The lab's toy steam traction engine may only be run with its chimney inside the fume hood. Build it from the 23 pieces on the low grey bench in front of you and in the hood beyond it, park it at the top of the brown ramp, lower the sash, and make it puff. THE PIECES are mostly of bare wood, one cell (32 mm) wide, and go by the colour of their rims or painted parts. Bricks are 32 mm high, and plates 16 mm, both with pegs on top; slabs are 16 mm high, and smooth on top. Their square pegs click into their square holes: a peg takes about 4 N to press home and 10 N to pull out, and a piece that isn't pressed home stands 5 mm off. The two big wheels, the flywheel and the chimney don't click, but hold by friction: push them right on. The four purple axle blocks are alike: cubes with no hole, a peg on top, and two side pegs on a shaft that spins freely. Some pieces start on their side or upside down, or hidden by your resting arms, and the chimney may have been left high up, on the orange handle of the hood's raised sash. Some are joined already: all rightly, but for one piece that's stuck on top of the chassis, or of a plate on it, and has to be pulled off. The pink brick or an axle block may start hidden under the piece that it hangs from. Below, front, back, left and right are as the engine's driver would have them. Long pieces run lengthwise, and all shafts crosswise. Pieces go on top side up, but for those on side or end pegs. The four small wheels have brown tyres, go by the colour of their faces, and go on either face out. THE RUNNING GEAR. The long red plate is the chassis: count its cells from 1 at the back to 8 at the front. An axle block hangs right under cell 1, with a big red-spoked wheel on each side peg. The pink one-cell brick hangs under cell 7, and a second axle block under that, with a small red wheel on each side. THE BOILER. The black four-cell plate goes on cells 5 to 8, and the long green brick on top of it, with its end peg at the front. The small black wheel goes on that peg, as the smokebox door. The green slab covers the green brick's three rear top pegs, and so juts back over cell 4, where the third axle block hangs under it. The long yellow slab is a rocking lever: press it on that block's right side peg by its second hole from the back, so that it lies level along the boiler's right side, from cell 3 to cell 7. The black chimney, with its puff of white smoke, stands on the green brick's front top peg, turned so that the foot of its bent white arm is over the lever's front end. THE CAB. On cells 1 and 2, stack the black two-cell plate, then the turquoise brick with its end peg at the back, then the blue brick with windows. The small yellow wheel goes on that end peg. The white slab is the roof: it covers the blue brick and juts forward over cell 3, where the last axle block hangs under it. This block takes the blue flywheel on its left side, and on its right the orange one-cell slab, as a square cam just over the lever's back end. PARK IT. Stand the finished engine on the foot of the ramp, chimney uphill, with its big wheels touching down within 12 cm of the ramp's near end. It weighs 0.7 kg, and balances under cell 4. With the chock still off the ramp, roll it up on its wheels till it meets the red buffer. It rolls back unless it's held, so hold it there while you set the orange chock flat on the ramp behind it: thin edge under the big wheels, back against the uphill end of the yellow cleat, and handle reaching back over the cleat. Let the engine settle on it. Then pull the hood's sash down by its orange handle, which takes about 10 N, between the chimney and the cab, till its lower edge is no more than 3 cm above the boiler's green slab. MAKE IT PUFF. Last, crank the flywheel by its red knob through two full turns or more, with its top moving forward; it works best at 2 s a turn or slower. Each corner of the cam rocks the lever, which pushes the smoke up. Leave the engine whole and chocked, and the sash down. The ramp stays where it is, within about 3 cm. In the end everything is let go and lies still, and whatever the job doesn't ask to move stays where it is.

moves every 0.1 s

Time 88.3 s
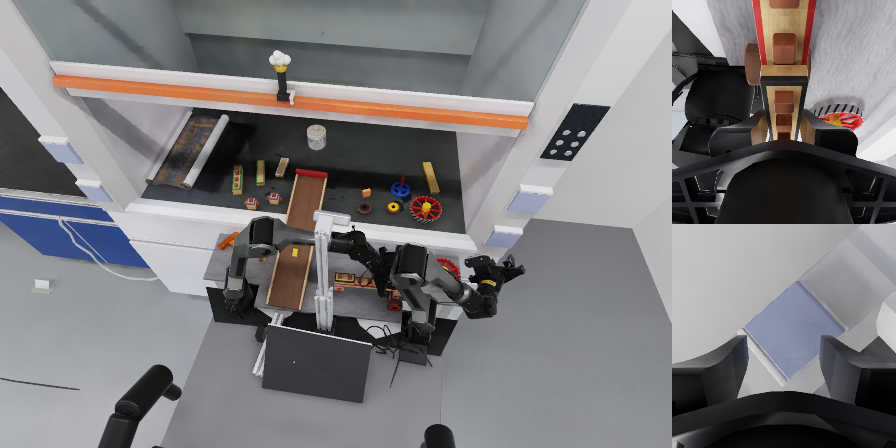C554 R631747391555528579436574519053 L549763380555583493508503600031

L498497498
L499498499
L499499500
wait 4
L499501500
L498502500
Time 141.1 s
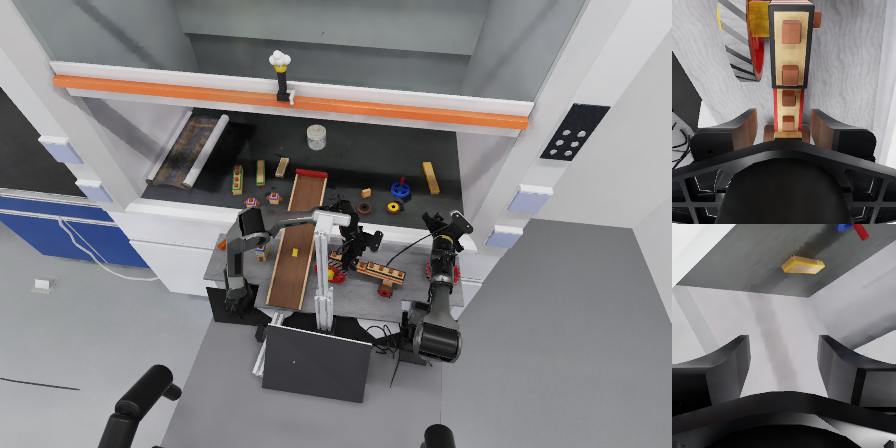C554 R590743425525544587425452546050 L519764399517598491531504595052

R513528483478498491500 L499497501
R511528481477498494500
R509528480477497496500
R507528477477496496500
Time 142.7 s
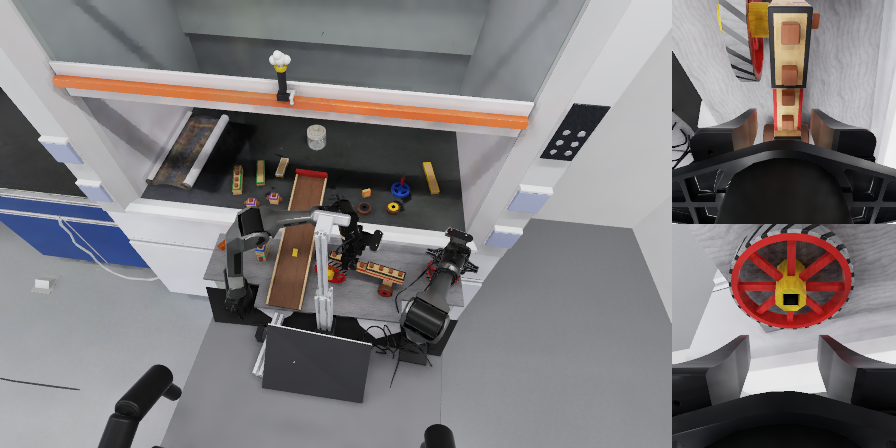C554 R596769400520590538410501545050 L519763399518598491531503595052

R492515494495500505500
R492516494495499505500
R492516494495500505500
R492516494495499505500
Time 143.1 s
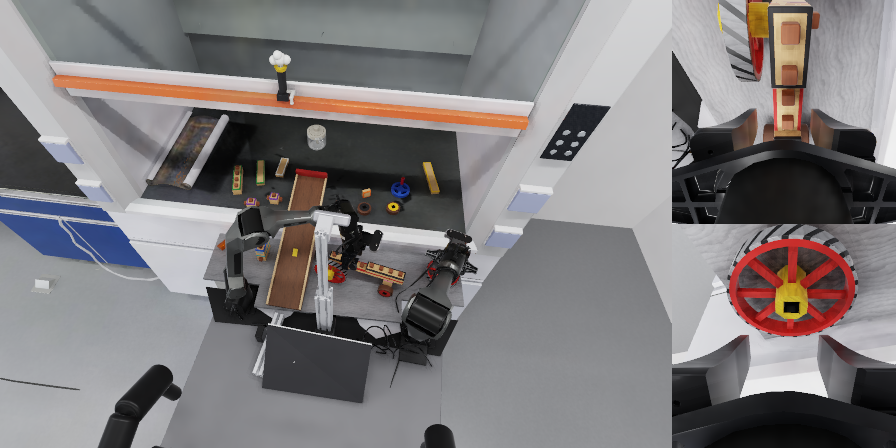C554 R597772400519591537410501544050 L519763399518598491531503595052

R492513494495500505500
R492510493496500505500
R491508493496500505500
R491507492496500505500
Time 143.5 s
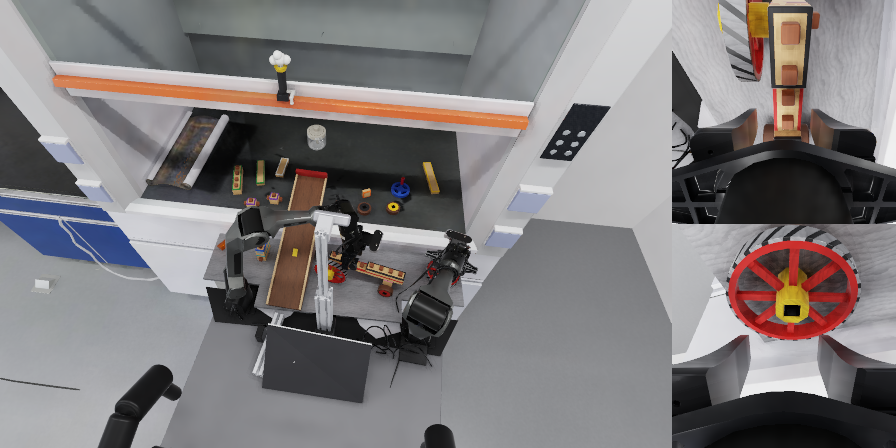C554 R597773401519591536410502543050 L519763399518598491531503595052

R491507492496500505500
R491507493496501505500
R492507493496501504500
R493505494497501503500
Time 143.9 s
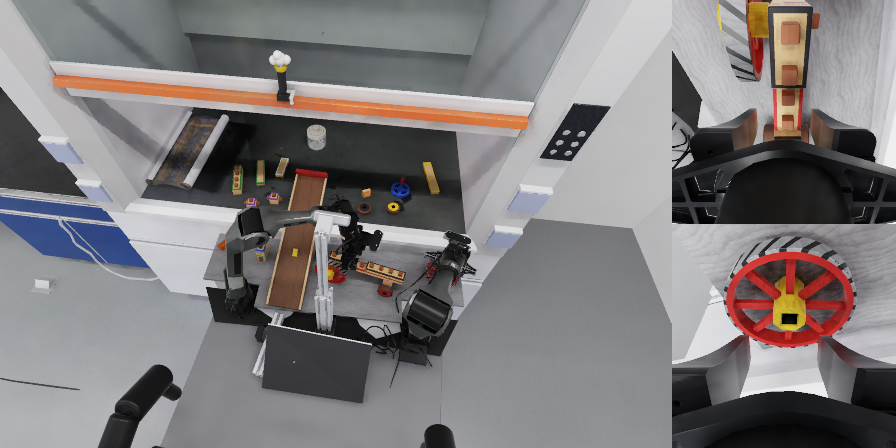C554 R596774399517592534410500543050 L519763399518598491531503595052

R495503496
R497501498
hold
hold
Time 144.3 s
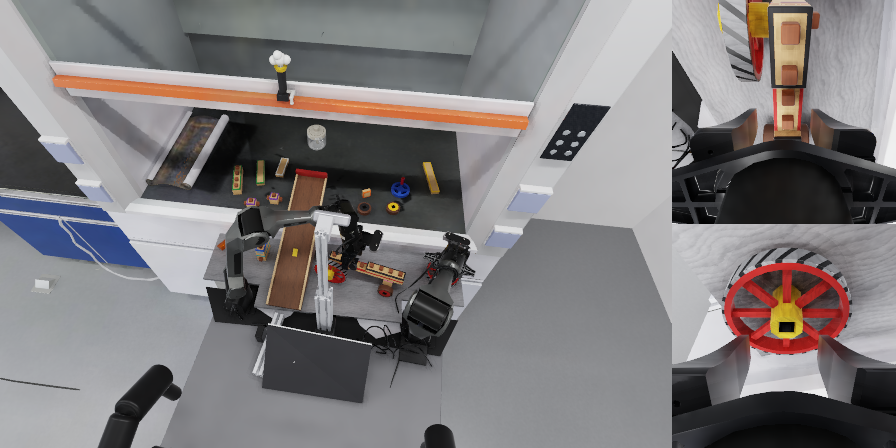C554 R595774399516593533410500544050 L519763399518598491531503595052

hold
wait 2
R502505502
R503511503
R503514505
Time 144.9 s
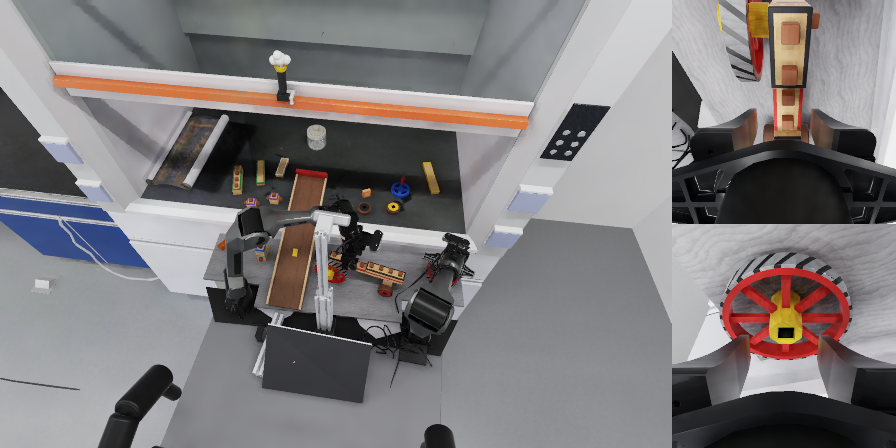C554 R595777399515594532410499544050 L519763399518598491531503595052

R504513507
R504510508
R504508507
R503507506
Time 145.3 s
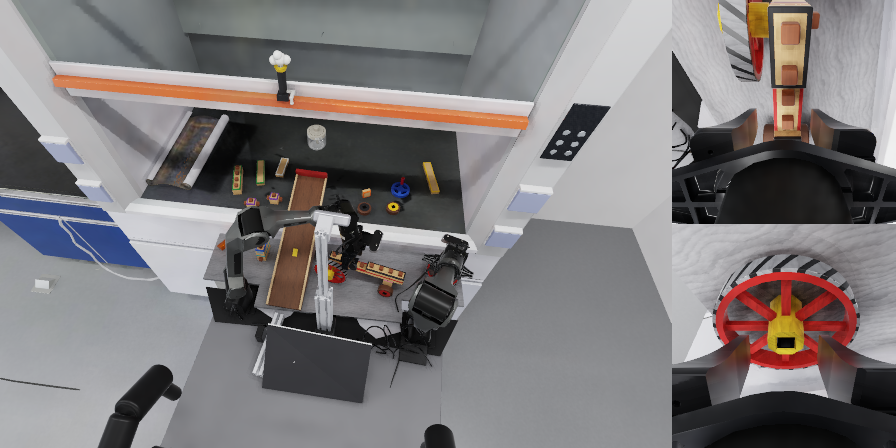C554 R595780400515594532410500544050 L519763399518598491531503595052

R503507506
R503505505
R503504505
R503504505
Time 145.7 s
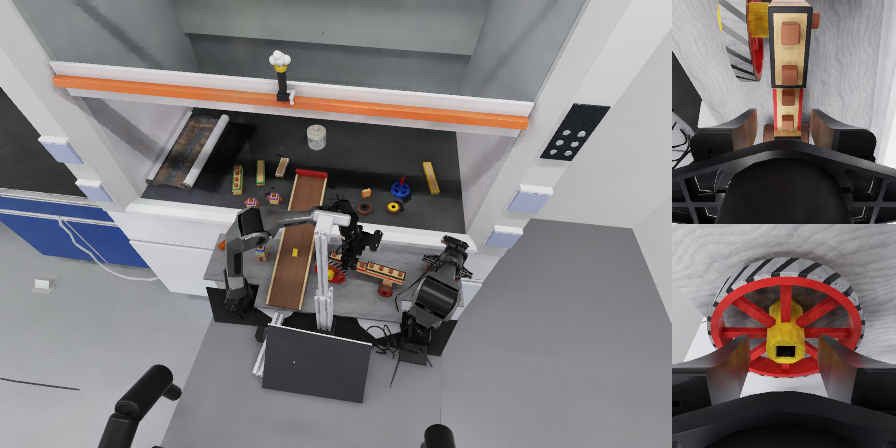C554 R596783401515594531410500544050 L519763399518598491531503595052

R502502504502499500462
R502500503502499500462
R501500503501499499476
R502500502501500499485
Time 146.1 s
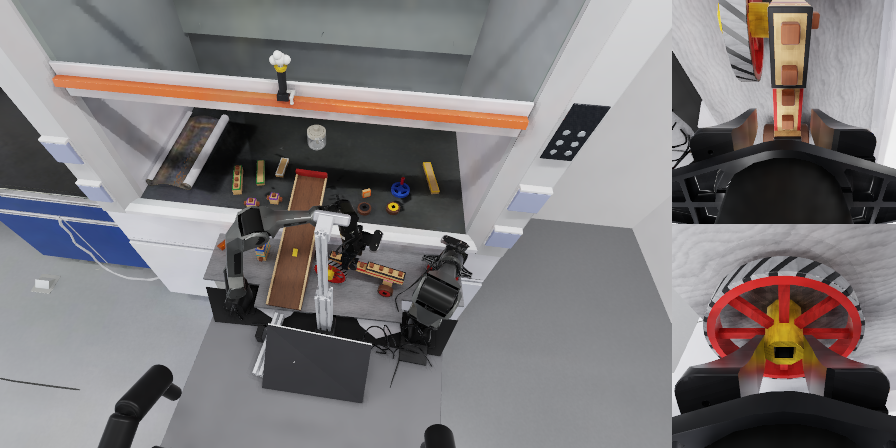C554 R595783401514594532410499543027 L519763399518598491531503595052

R503499502501500499485
R502499501501500499485
hold
hold
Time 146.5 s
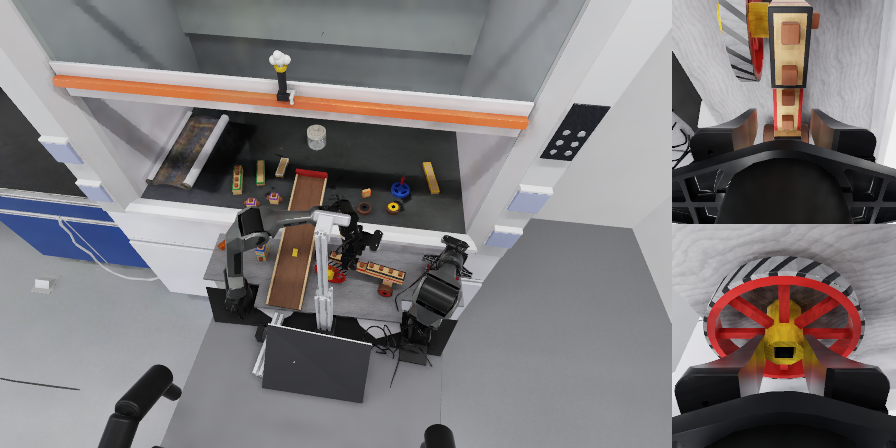C554 R596783402514594532410499544027 L519763399518598491531503595052

hold
hold
R500488500 L512487506503499494491
R499477500499500500490 L524473511505499488491
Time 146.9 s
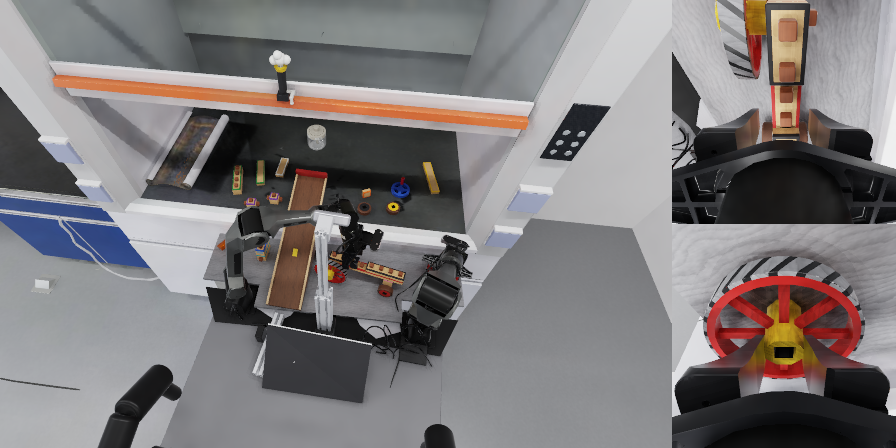C554 R595782401514594532410499544027 L521761400520598492531501595046

R492467498496502504490 L527472524508496485500
R486462496493503507490 L524478534510494484500
R483466493492503507490 L519485536510493487500
R478469494492504510490 L516489540512492488500
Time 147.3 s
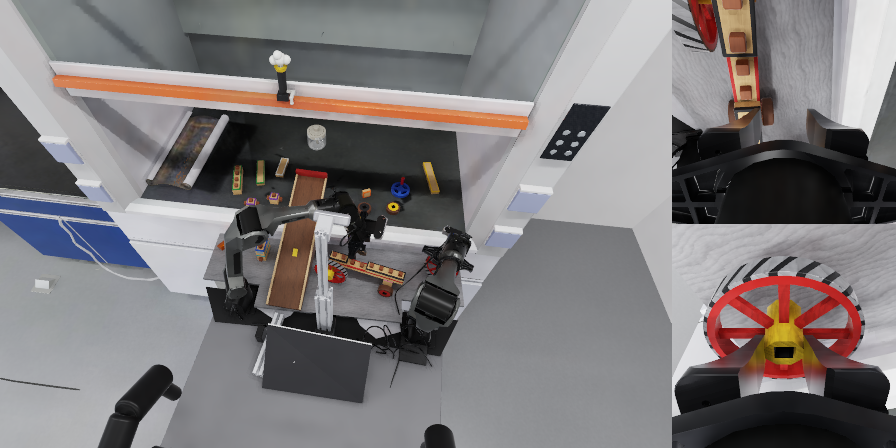C554 R592772401508596526411495546027 L527756409533594503525488596044

R473470496493505512490 L513490543513491488500
R471471497494506513490 L513490544513492488500
R469476504498506514490 L511489545513492488500
R468480511501506516490 L510488546514493487500
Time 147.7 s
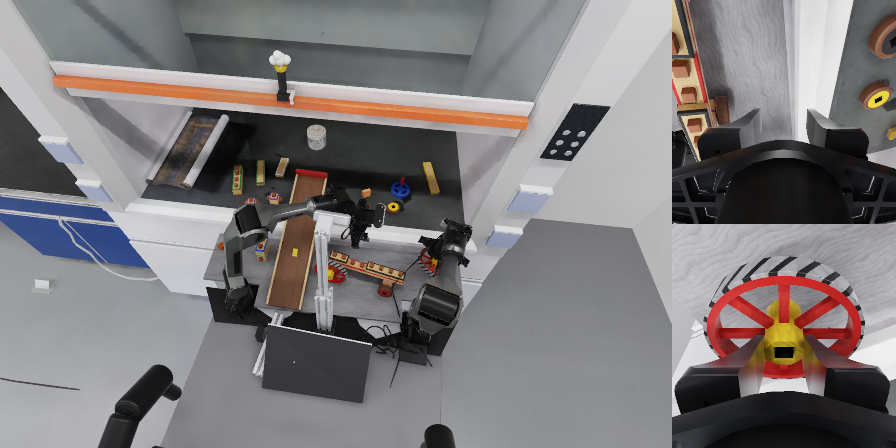C554 R585764402499598522415487552027 L529754423541590518515474595044

R469482514503505516490 L509487545514493487500
R469483518504504517490 L508484546516494487500
R468483520505504518490 L508481546517495486500
R470483519505504517490 L507479544516496486500
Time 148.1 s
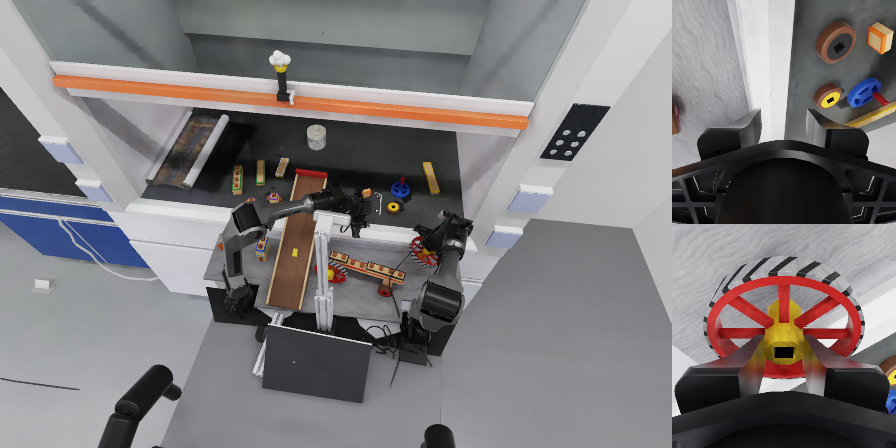C554 R577759409485595529421471555027 L529752436547582533505461592044

R469481520505503518490 L507475544517496485500
R468478522506503519490 L506472544518497485500
R470479520505503518490 L506472539517498486500
R467474522506503520490 L505467542519500484500
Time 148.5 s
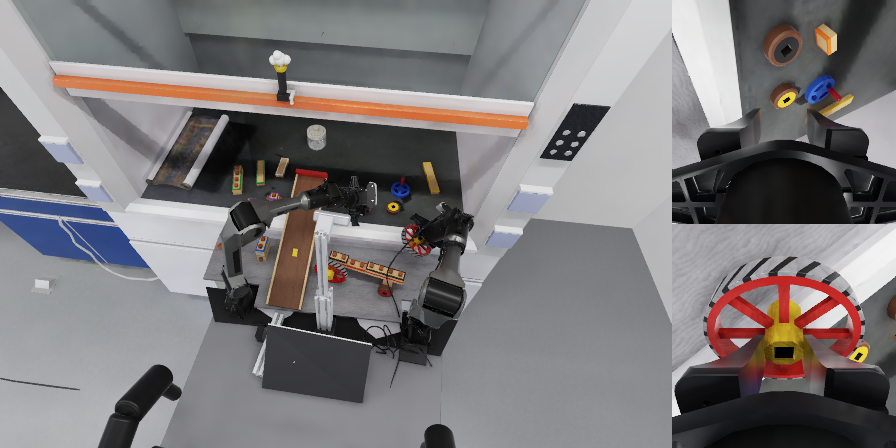C554 R570754416472589536430456556027 L529749449552572546497448585044

R463469525508503523490 L505462544522501482500
R459464528509503525490 L504457544524503480500
R458461529509503527490 L503453540525505480500
R457463528508503528490 L503451532525509480500
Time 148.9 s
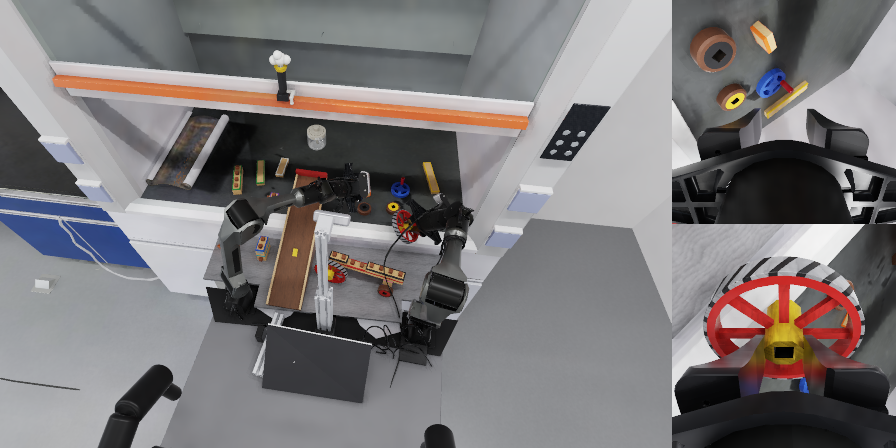C554 R561746425456578545444437555027 L527742464561553559488432572044

R457465527507503528490 L502450524525511480500
R457469526505503529490 L502451514524515481500
R457472525504503529490 L502452506523517482500
R458475524503504530490 L501457493520521482500
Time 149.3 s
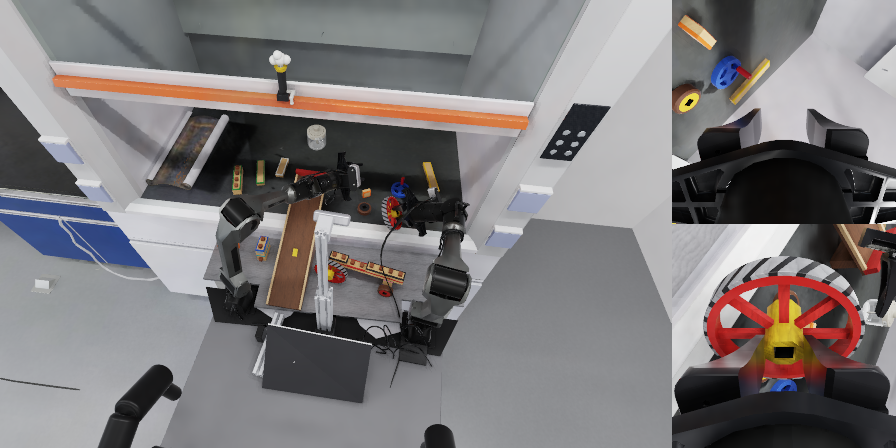C554 R550741434441563550465424555027 L524733472573530561485419557044

R459477523502505530490 L501461484518523483500
R463479520500505529490 L498468474514525484500
R466479518500505529490 L496472467511527486500
R470479516499505527490 L493478460508528487500
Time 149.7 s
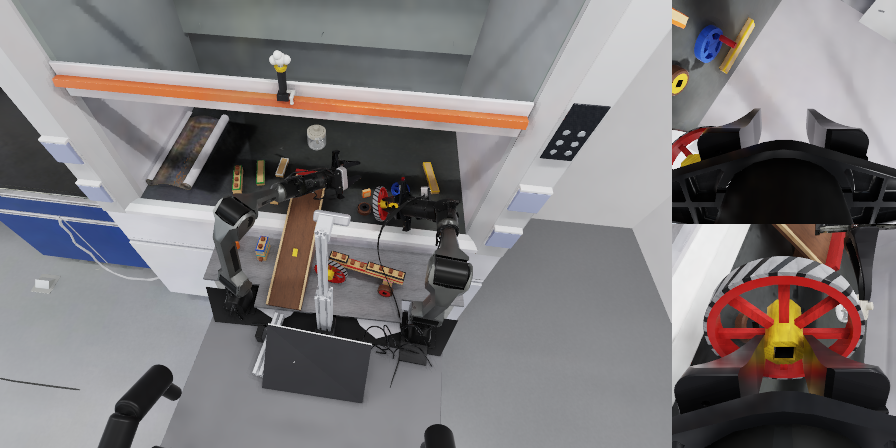C554 R542741442433549555490420559027 L522728468588514545489413548044

R472480513499505525490 L491483455505529488500
R478479506501502518490 L488491452500528490500
R483478500503499513490 L486497452497527491500
R485477496504497510490 L489497463496520493500
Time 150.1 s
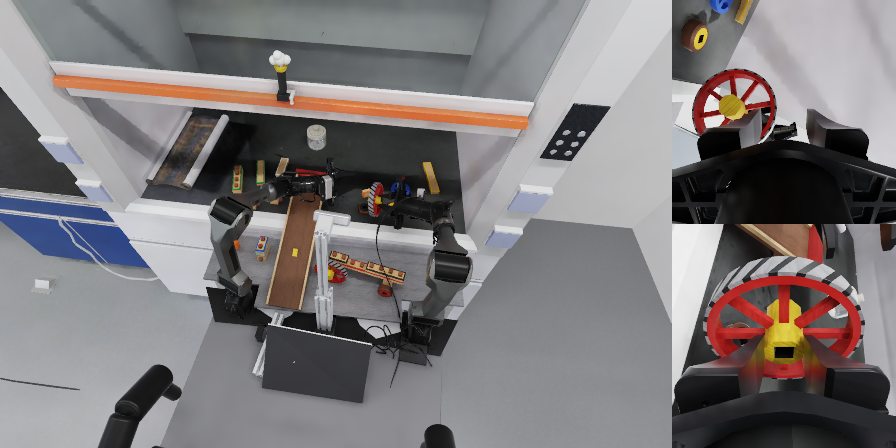C554 R539741446432543559503421561027 L517729455598509519499412548044

R486478495504496508490 L494503473493514494500
R486478494504496508490 L497508481490510495500
R486478494504495508490 L499511484489508495500
R488480493504495507490 L499512488489506496500
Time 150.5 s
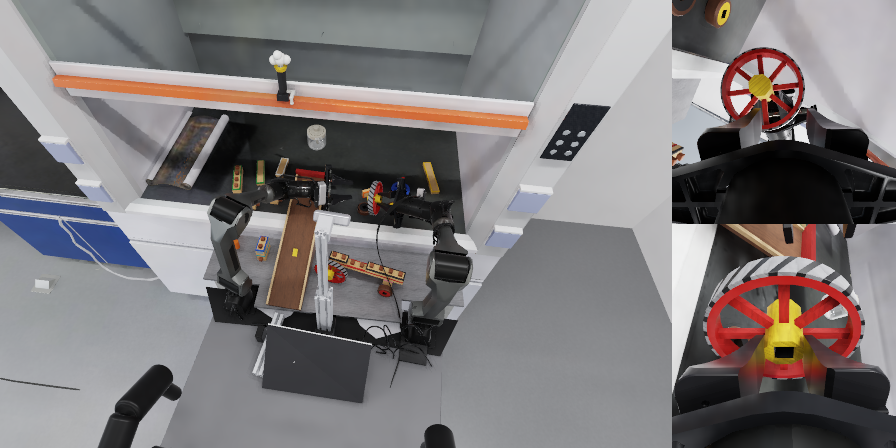C554 R538739446430540559506421561027 L516733449599511509504415552044

R490484493503496505490 L500509491490505496500
R493488495502497503490 L505504494492503495500
R496492497 L509500496493502494500
R499496499 L511498497493502494500
